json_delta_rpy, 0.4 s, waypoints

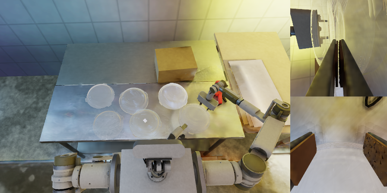R 544 -428 31, 7 -7 -99, -73 -68 0, 58. L 373 -246 77, 66 -72 -21, -14 16 -98, 0. Camera -94 34 1317, 51 0 -86, -2 -100 -2

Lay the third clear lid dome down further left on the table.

{"right": {"position": {"x": -1.1, "y": 0.8, "z": 0.0}, "rotation": {"roll": -0.4, "pitch": -0.2, "yaw": 0.0}}, "left": {"position": {"x": -5.6, "y": 1.0, "z": 18.8}, "rotation": {"roll": 0.1, "pitch": 0.1, "yaw": 0.0}, "grip": 0.00}}
